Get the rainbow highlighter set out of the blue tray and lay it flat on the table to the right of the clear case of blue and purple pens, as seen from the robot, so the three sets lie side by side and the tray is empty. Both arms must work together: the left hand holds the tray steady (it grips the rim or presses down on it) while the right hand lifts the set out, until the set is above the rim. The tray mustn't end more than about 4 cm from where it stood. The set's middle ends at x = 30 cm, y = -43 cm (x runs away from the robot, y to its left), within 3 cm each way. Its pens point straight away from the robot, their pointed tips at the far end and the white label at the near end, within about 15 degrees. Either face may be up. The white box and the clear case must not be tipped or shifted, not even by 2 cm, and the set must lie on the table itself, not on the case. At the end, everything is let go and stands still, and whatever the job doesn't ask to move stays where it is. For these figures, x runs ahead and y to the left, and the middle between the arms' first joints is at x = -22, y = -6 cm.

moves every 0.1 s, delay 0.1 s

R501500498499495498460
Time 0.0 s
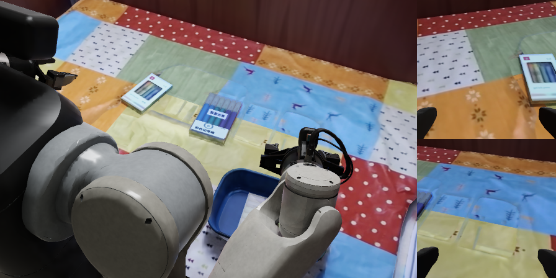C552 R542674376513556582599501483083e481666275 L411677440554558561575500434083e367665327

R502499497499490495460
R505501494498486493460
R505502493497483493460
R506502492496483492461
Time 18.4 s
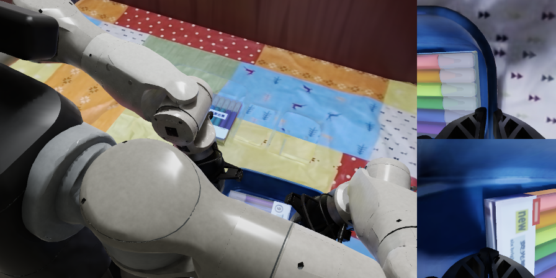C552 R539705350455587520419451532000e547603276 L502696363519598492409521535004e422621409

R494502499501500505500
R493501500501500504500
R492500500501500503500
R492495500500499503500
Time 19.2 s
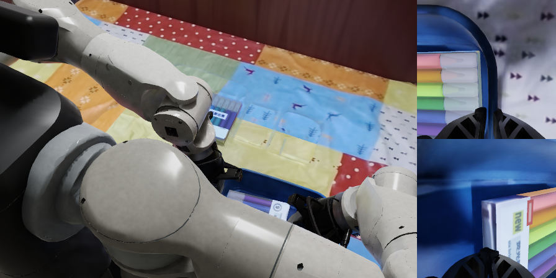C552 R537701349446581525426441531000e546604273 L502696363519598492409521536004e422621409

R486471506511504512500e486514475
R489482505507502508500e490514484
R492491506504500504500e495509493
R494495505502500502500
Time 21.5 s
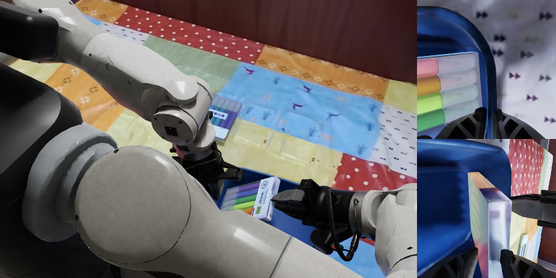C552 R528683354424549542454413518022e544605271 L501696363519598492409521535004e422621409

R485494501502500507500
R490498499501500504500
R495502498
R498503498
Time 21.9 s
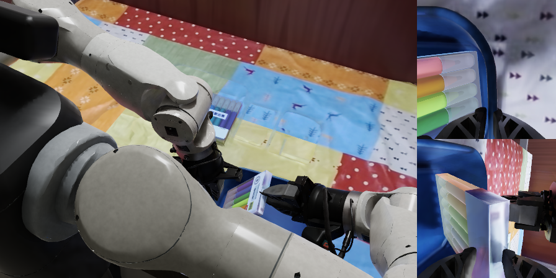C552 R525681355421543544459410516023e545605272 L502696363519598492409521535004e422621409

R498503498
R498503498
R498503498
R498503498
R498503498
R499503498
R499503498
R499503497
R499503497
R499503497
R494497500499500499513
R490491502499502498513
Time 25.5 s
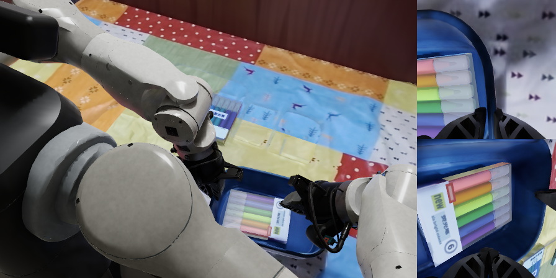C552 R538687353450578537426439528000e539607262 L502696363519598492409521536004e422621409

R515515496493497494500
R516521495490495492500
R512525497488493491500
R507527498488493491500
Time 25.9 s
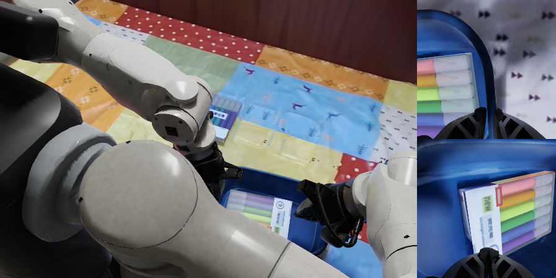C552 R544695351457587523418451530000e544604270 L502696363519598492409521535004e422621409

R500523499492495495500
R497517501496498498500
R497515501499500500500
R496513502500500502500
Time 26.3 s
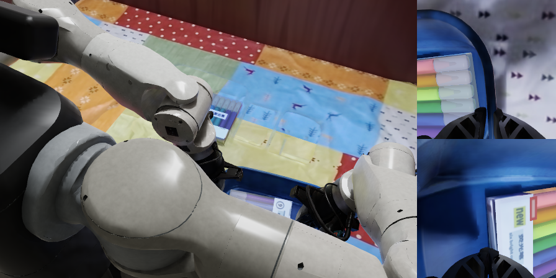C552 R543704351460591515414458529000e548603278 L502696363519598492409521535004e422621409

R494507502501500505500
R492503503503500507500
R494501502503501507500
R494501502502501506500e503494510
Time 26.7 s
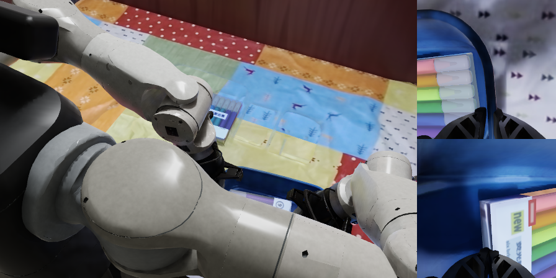C552 R540705352452586517419449528000e549603281 L502696363519598492409521535004e422621409

R496500502501500504500e503493510
R497497503
R497492504501500503500
R497488504502500503500
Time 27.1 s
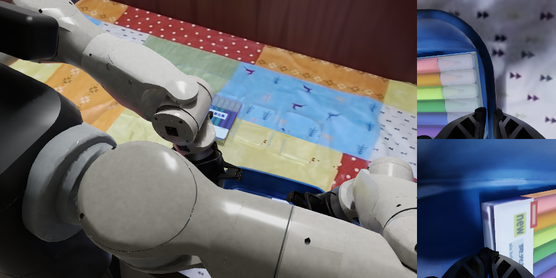C552 R539706352449584517420446528000e549602282 L502696363519598492409521535004e422621409

R495481505504501506500
R493476505506501508500e497498490
R491472506507502512500
R489470507508502513500
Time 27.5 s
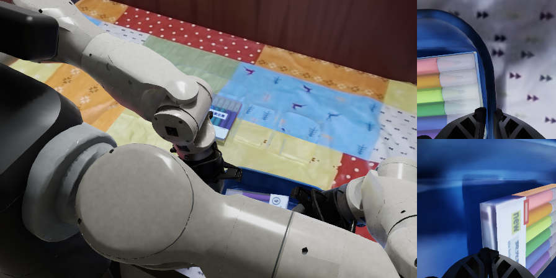C552 R537698352441578523427437526000e548602279 L502696363519598492409520536004e422621409

R490474506508503513514
R490477505508503513509
R489480505508502513515
R487482505507502514509
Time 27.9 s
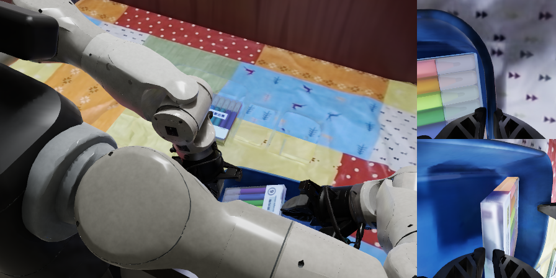C552 R534689354430563533440423520010e547603276 L501696363519598492409520535004e422621409

R486485503505501513511
R485487502504501511506
R485490502502500509500
R486491503502500508500
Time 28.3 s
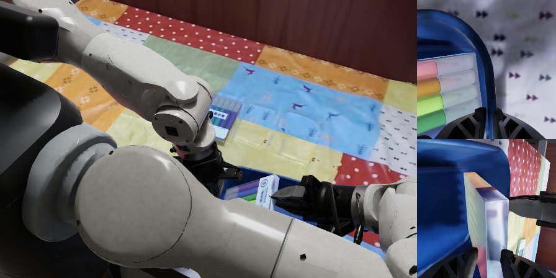C552 R529683356422549539453413516020e548602277 L501696363519598492409520535004e422621409

R489494502501499505500
R491496501501499504500
R493496501500500502508
R495496500500500501508
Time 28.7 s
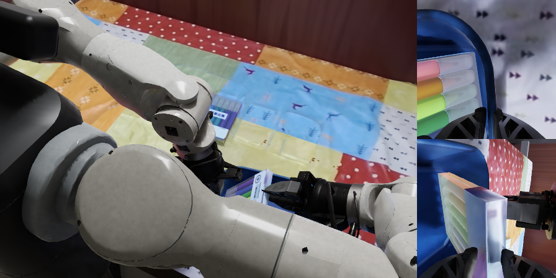C552 R526681357419544539459410515024e548602278 L502696363519598492409521535004e422621409

R496494501500500500512
R496492502500499500508
R495491503501500500512
R495491505501500500508 L497502501
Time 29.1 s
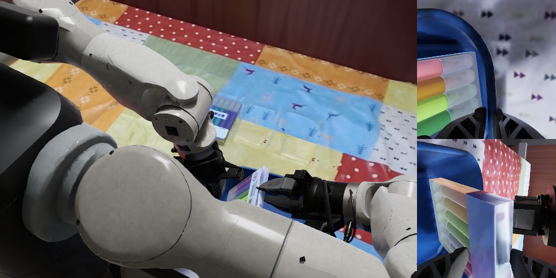C552 R523679356419544538459410515038e547603276 L502696363520598492409522535004e422621409

R497493504501500500505 L497502501
R500495504 L498502501
R501497502 L498502501
R501498502 L497502501
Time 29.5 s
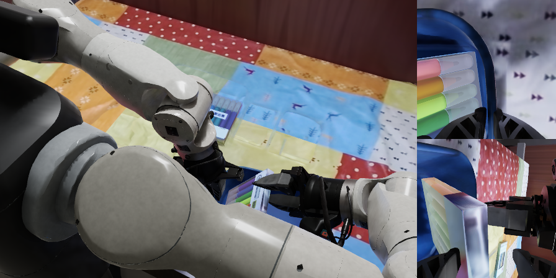C552 R523678357419544538459410515042e546604274 L502696363520598492409522536004e422621409

R501498502 L497502501
R501498502 L498502501
R501498502 L498502501
R501498502 L498502501
R501498502 L498502501
R501498502 L498502501
L498501501
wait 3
R499502500500502495500
R498505501499504490500
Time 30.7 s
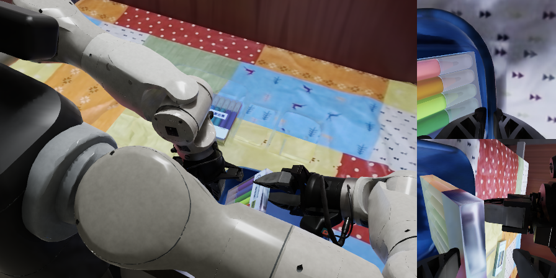C552 R523678357421547539456412516042e545605272 L502696363520598492409521536004e422621409

R496504502499504488500
R497504503500504488500
R498506502501504489495
R499508500500504489495e491500486
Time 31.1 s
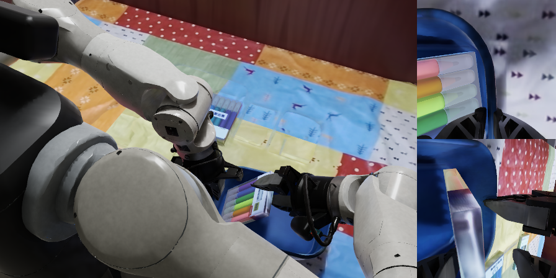C552 R523682358433560543442421521041e540609263 L502696363520598492409521535004e422621409

R500509499499502490489e497493494
R500512497497500491491
R502510496497499495465
R504506497499499499469
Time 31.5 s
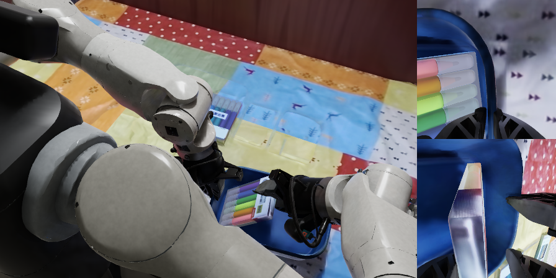C552 R524685358442569543433429523018e538609261 L502696363519598492409521535004e422621409

R504505497500500500482
R501503498500500500484
R504492494500504501484
R508482491500509501484
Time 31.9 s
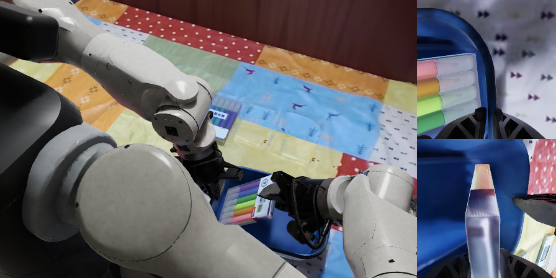C552 R526685356442569544434429524017e537608259 L502696363519598492409521535004e422621409

R510477493501511501490
R508477494501510501490
R508480493500510501490
R508480492500510502490
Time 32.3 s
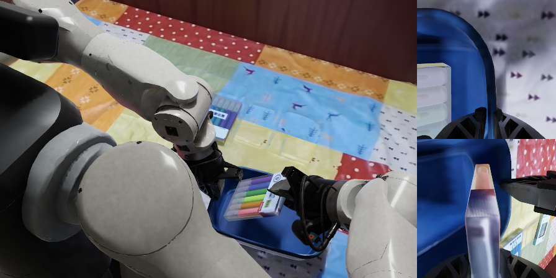C552 R530675354449567554440428534017e530608252 L502696363519598492409521535004e422621409

R507482493500510501490
R506485493500511501490
R504486494501510501490
R504486494501510501490
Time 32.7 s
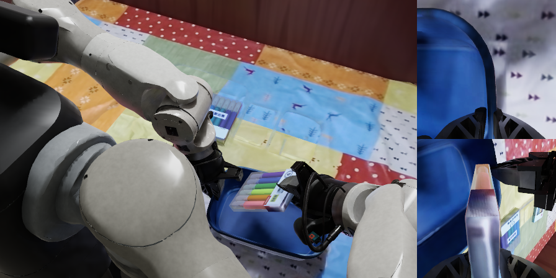C552 R533668352456566561447426542017e524605246 L502696363519598492409521535004e422621409

R502492496501506501490
R500498498e494506496
Re497506499
hold
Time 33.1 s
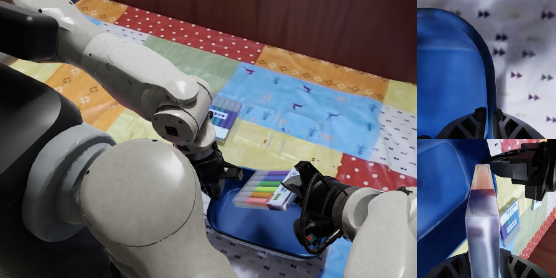C552 R534666351459565564450425544017e520605244 L502696363519598492409521535004e422621409

hold
hold
R504499506500505500490
R509498512501510500490
R515499519501514500490e499509500
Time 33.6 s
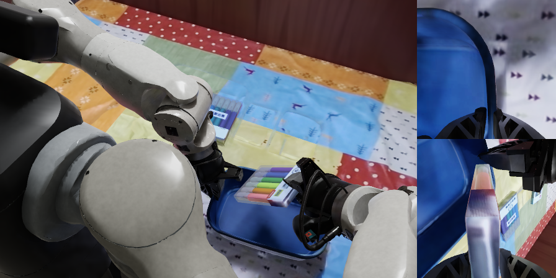C552 R536665354464564568453425547017e520606244 L502696363519598492409521535004e422621409

R519499524501517500490e501514502
R521496529503519500490
R521498529502519500490 Le503493501
R510500517501510500490e502516504 Le503493501
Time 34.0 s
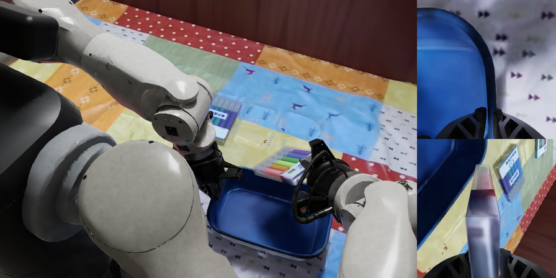C552 R546665365485563576468424556017e521610245 L502696363520598492409522536004e422620409

R510500517501509500490e502521505 L499501500501500501515
R520498525503516500490 L499501499500500501515
R512498519502511500490 L499501500500499501512
R512502517501510500490 L498497502500499501524
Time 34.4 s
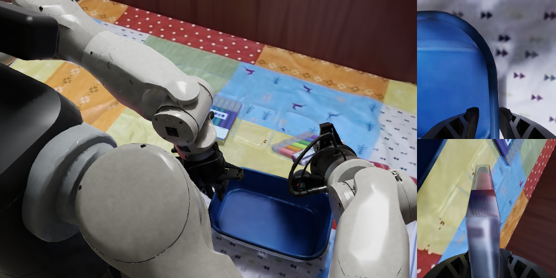C552 R551665372497561579477423559017e524614248 L502696363520598492409521536017e423619409

R520503523501516499490e516506515 L497493501500500501523
R512502517501510500490e511506511 L498494501500500500513
R511502518502510500490 L497486501500500500507
R521504522502516500490 L496475501500499501506
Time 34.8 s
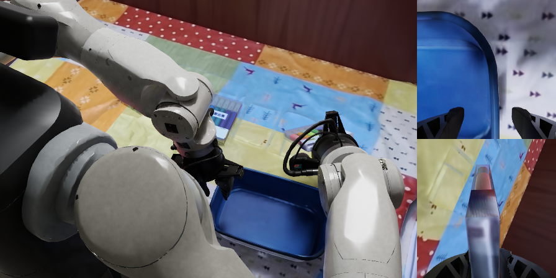C552 R558666379513559579488421561017e531614254 L502692363520598492409521536041e423617410

R522507525501518500490 L497471501
R522509524501518500490 L497474501e500479504
R520512523502518499490 L498486501e500481503
R520514521501519499490 L499496502
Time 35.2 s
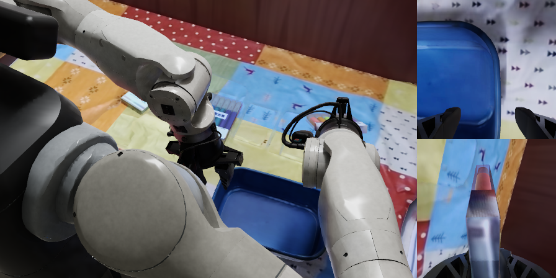C552 R568669389534557575506419558017e541608268 L502682363520598492409521535045e422612411

R518517517500518499490 L497502500
R518518516501518498490 L498501500
R516527512500516499490
R514533511499512499490 Le501491501
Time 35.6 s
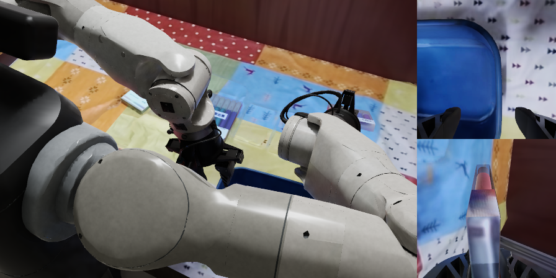C552 R575675396554555564521417552017e551597290 L501682363520598492409521536045e423609412

R508522506499506500490 Le501490501
R505522502e501500524
R506527502e500500526 L498502500
R505525500 L499501500
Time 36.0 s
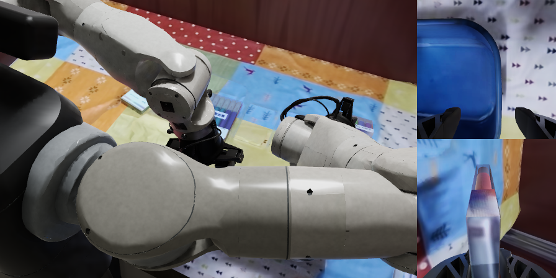C552 R579685399557555561524418551017e552597303 L501682363520598492409521535045e423607412

R502519498 L499501500
R500516498496500501517 L499501500
R499516498493500503517e498490521
R498516497492500503530e497487523 Le501493500
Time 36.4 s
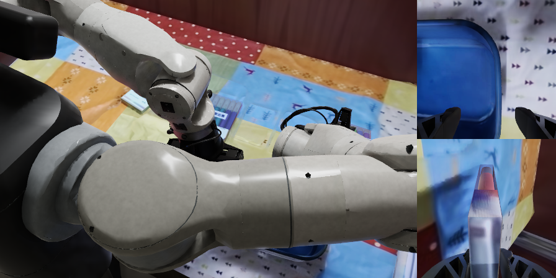C552 R578693397555560558527421556030e552597309 L501682363519598492409521535045e423607412

R500513497493500501518 Le501493500
R499513495494500502522
R498513494495500502514
R497511490497500501510
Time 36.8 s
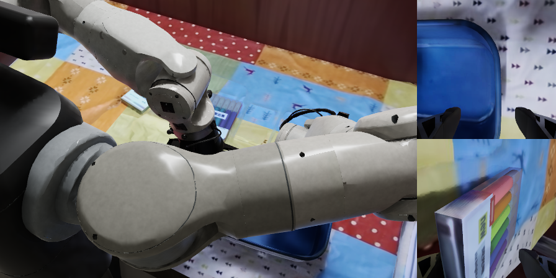C552 R578698396554566553529427562059e551594314 L501682363519598492409521535045e423606412

R495509488e499496504
R493506484e499494501
R493500485
R494490486499500501500
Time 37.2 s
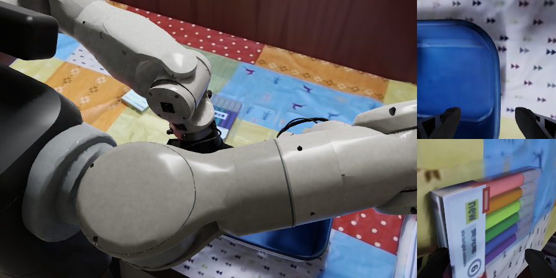C552 R575700391554567552529428563062e551592314 L501682363519598492409521535045e423606412

R495483489
R497483495499499500500
R498486497
R499487498
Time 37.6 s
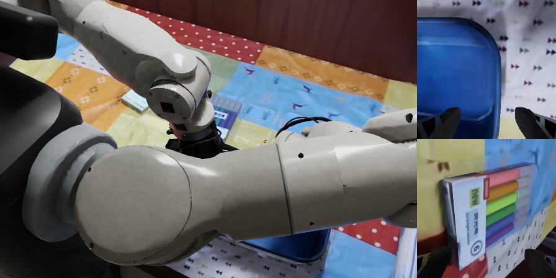C552 R574694388553568551530429564062e551588309 L501682363519598492409521535045e423606412

R499488499
R500490499499500500500e498489499
R500492499e498489501
R500493500
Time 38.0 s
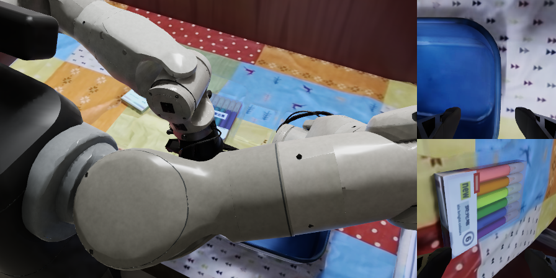C552 R574690387553568551530429564062e551585307 L501682363519598492409521535045e423606412

R499495499
R499495499
R499495499
R500495499499500501500
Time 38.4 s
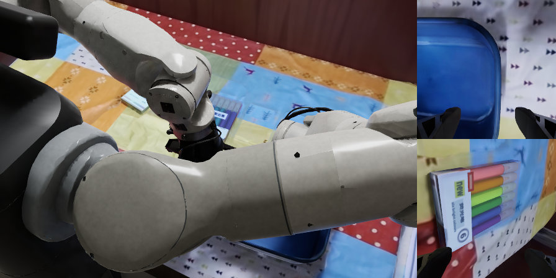C552 R574688387553568550530430564062e550583307 L501682363519598492409521535045e423606412

R500497499
hold
hold
hold
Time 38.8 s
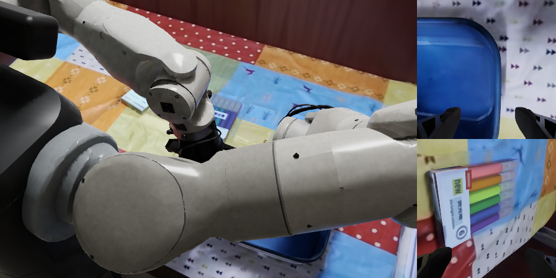C552 R574687387552569550531430565062e550582306 L501682363519598492409521535045e423606412

hold
hold
hold
hold
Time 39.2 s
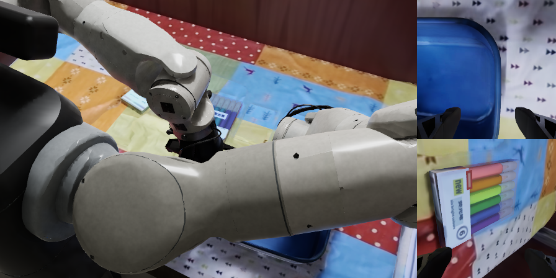C552 R574687387552569550530430565062e550582306 L501682363519598492409521535045e423606412

hold
hold
hold
hold
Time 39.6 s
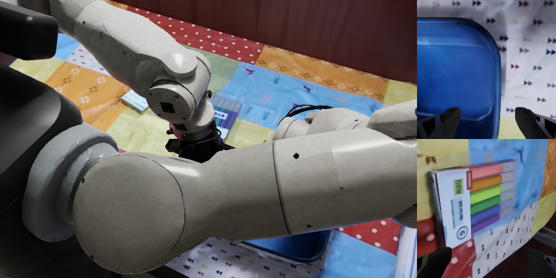C552 R574687387552569550530430565062e550582306 L501682363519598492409521535045e423606412

hold
hold
hold
hold
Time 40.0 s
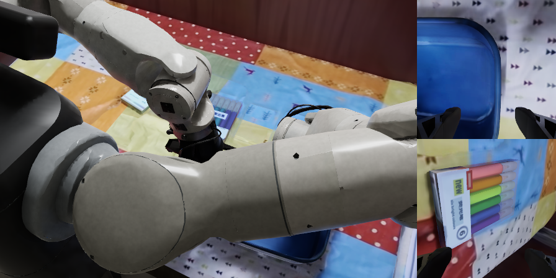C552 R574687387552569550530430565062e550582306 L501682363519598492409521535045e423606412

done
